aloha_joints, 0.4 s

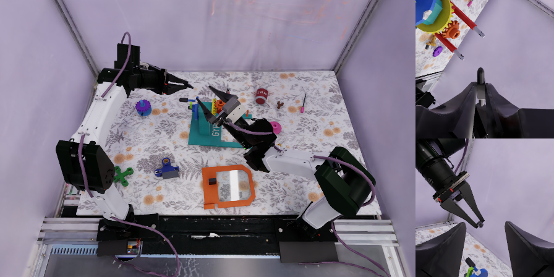R joints 46 88 46 69 -2 -21, 316 34 360, 56 68 47, 60 -72 33, 49. L joints -14 98 96 -44 40 -81, 402 111 315, 45 -72 -53, 59 -21 78, 9. Camera -194 15 965, 51 2 -86, 1 -100 -1
[-0.240, 1.710, 1.673, -0.772, 0.705, -1.421, 0.11, 0.809, 1.543, 0.796, 1.198, -0.043, -0.363, 0.58]

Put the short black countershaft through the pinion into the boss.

[-0.244, 1.661, 1.681, -0.705, 0.797, -1.443, 0.00, 0.809, 1.543, 0.796, 1.198, -0.043, -0.363, 0.59]
